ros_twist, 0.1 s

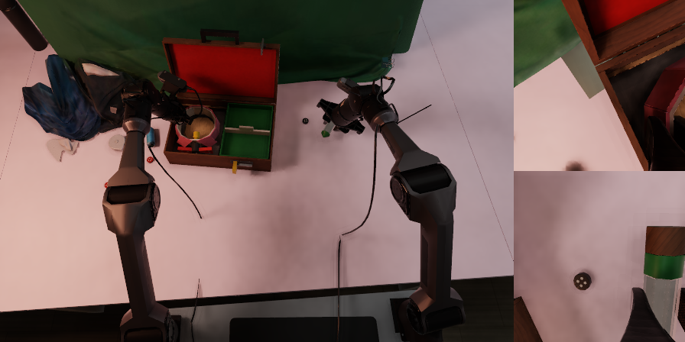R 532 -184 45, 30 13 -94, -53 -80 -28, 28. L 580 262 72, 36 -20 -91, -56 -82 -5, 8. Camera -2 56 903, 42 -1 -91, -7 -100 -2

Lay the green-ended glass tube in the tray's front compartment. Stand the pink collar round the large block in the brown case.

right_twist: {linear: {x: 0.000, y: 0.000, z: 0.000}, angular: {x: 0.00, y: 0.00, z: 0.00}}
right_gripper: {position: 0.019}
left_twist: {linear: {x: 0.002, y: -0.001, z: -0.024}, angular: {x: 0.05, y: 0.10, z: 0.02}}
left_gripper: {position: 0.000}
